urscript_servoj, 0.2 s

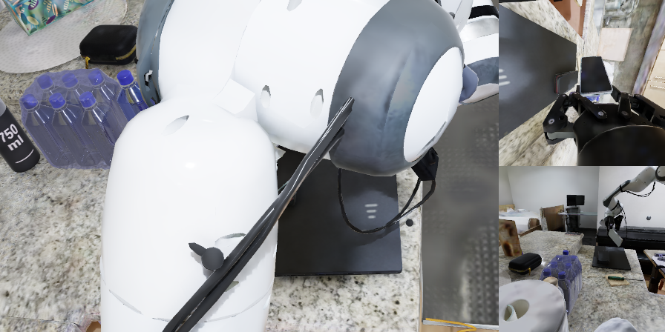R joints -45 26 12 -111 48 90 -56, 500 -83 183, 3 92 -39, -7 39 92, 73. Camera -144 -184 789, 69 21 -69, 6 -97 -24
servoj([-0.7894, 0.4457, 0.2126, -1.9427, 0.8374, 1.5630, -0.9813])
rq_move(42)

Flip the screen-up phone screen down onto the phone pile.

servoj([-0.7975, 0.4155, 0.3091, -2.0140, 0.9003, 1.6558, -1.6104])
rq_move(157)
